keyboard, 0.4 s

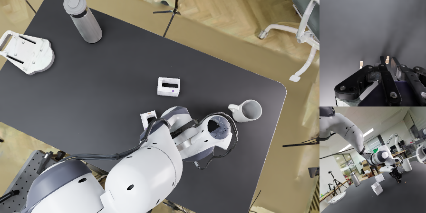R 170 951 62, 0 100 0, -36 0 93, 19. Camera 964, 0 98 20, 100 0 0

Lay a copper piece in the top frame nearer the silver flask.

> d1 f1 x1
